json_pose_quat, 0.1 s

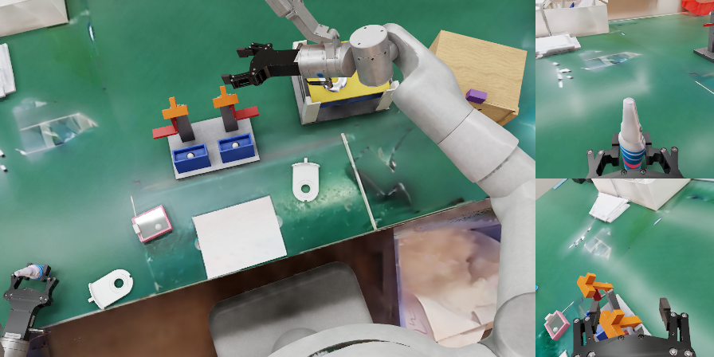R 584 -46 219, 45 78 -43, 72 -60 -35, 70. L 371 470 36, 88 -41 -24, -42 -91 1, 27. Camera 173 37 1036, 22 -8 -97, -33 -94 0
{"right": {"position": [0.584, -0.046, 0.219], "rotation": [0.352, -0.801, -0.272, -0.401], "gripper": 0.070}, "left": {"position": [0.371, 0.470, 0.036], "rotation": [0.135, 0.769, -0.168, 0.602], "gripper": 0.027}}

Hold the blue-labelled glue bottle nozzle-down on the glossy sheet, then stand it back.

{"left": {"position": [0.370, 0.467, 0.049], "rotation": [0.125, 0.767, -0.176, 0.604], "gripper": 0.000}}
